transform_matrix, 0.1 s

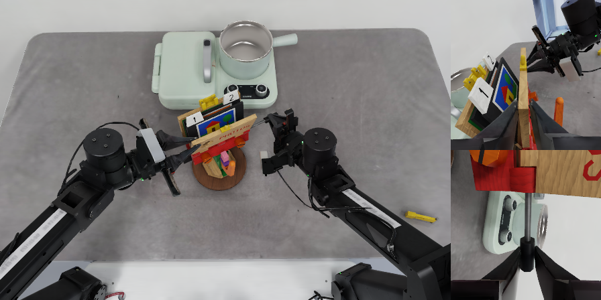R 391 -135 174, 84 41 -34, 32 14 94, 15. L 285 51 259, 48 -83 -26, -87 -44 -21, 10. Camera -12 -12 873, 42 -1 -91, -1 -100 0
right matrix: -0.432 0.316 0.844 0.391 0.902 0.138 0.410 -0.135 0.013 0.939 -0.345 0.174; gripper: 0.015
left matrix: -0.063 -0.873 0.483 0.285 -0.334 -0.438 -0.835 0.051 0.940 -0.214 -0.264 0.259; gripper: 0.010

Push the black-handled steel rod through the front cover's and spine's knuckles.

right matrix: -0.420 0.319 0.850 0.390 0.908 0.135 0.398 -0.133 0.012 0.938 -0.347 0.174; gripper: 0.012
left matrix: -0.065 -0.874 0.482 0.285 -0.333 -0.437 -0.836 0.051 0.941 -0.215 -0.263 0.259; gripper: 0.006
